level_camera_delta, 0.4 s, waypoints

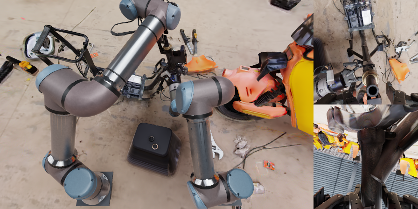R 107 787 773, -8 -8 99, -96 27 -6, 42. L 51 589 759, 27 96 10, 29 -17 94, 59. Camera 1201, 2 86 51, 100 -2 0

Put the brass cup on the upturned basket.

R500500500500500500460 L517556506500500500501
